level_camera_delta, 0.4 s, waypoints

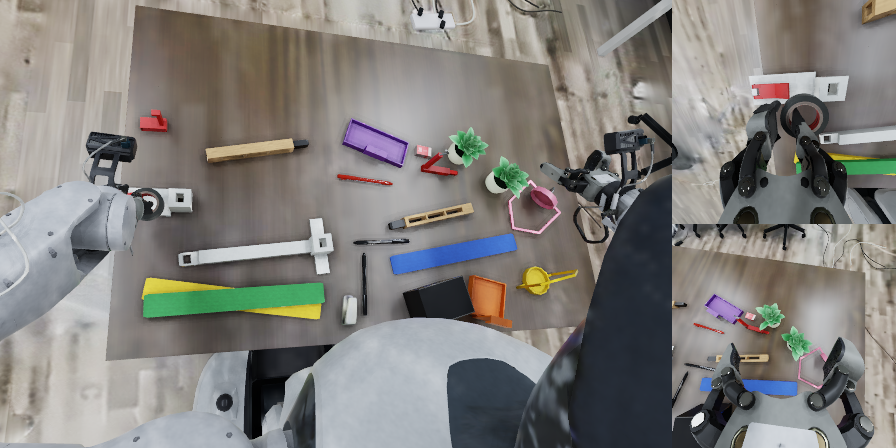R 657 608 335, -21 56 80, 97 0 25, 121. L -194 783 228, -4 92 39, 100 4 1, 14. Camera 875, 25 94 25, 97 -26 0

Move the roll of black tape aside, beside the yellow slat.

L486515449500514501486
